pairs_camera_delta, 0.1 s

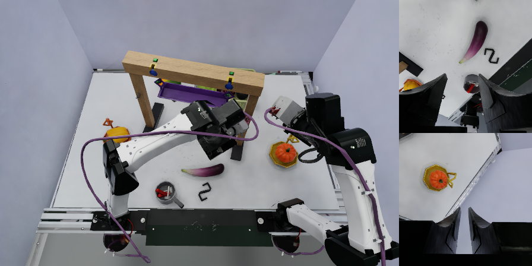R 322 -17 734, 3 -26 97, 55 -80 -23, 15. L 32 50 824, 20 24 95, 49 81 -31, 56. Camera 944, 1 -51 -86

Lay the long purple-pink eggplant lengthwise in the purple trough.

R: position x=-5 y=+4 z=+11 rotation rx=-2.6 ry=-1.0 rz=-0.5 grip=-1 | L: position x=+11 y=+32 z=+30 rotation rx=-4.9 ry=-0.7 rz=+10.4 grip=+1
